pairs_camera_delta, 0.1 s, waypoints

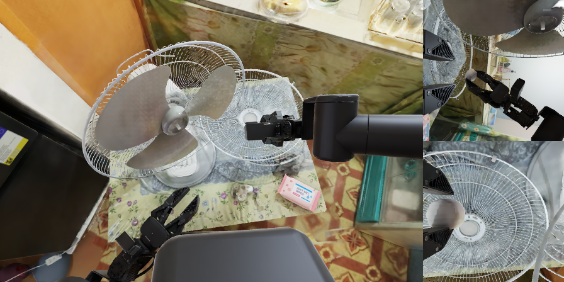R 178 -43 787, -17 -2 99, -6 -100 -3, 46. L -57 152 653, 66 -70 28, 74 55 -38, 35. Camera 898, 0 -35 -94

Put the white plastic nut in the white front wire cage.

R: position x=+4 y=-2 z=+6 rotation rx=+0.7 ry=-0.4 rz=-0.2 grip=-14 | L: position x=+6 y=+1 z=+4 rotation rx=-0.2 ry=-0.8 rz=+1.3 grip=+5
